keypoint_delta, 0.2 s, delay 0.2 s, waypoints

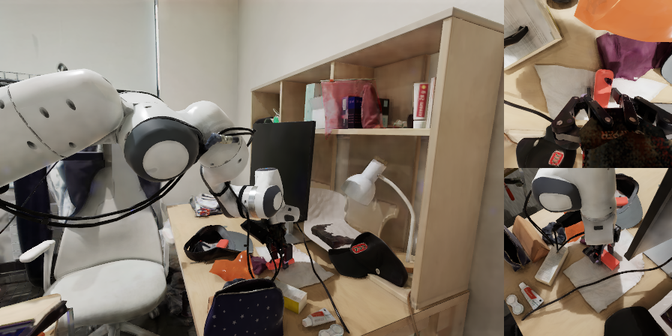R 109 453 813, 18 98 10, -50 0 87, 55. Camera 469, 0 14 99, 100 -2 0

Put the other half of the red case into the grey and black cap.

R500499500499500500499499500
